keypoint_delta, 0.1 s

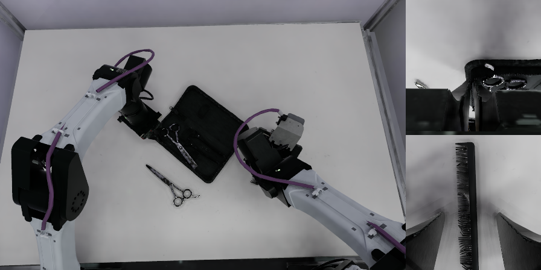R 178 743 168, 29 77 56, 89 -1 -45, 64. L -132 745 220, 14 98 -14, 66 1 75, 2. Camera 761, 0 96 29, 100 0 0

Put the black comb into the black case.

R500508499539503479469501514 L500500500497500497503500503
